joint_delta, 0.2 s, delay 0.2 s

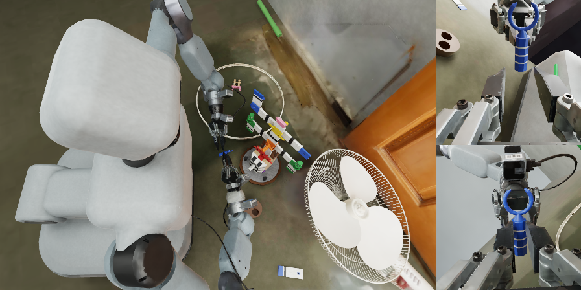R joints 151 -63 112 74 81 17 -56, 201 174 293, -20 97 16, 71 25 -65, 13. L joints 51 -8 46 -92 -75 -17 61, 182 209 282, 8 -95 -29, -70 -26 66, 29. Camera 159 -190 1290, 1 38 -93, 100 -3 0

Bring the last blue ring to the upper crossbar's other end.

R500500500500500500500487 L500487501491508504482501
